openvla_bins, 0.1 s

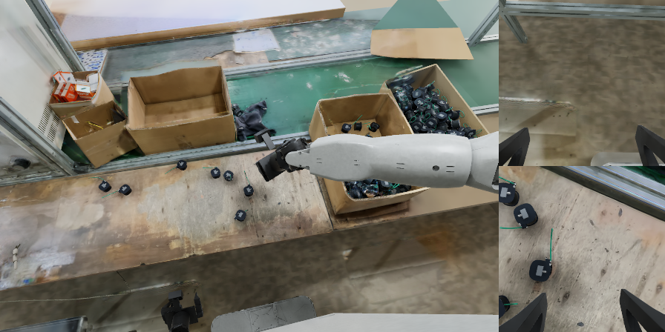R 62 0 800, -26 13 96, 82 -49 29, 59. L -244 502 928, -14 -21 97, 98 -19 10, 89. Base. Head -12 58. Camera 837, -1 -51 -86

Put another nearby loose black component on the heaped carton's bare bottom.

120 135 130 127 128 128 169 128 128 128 128 128 128 252 128 128 128 128 128
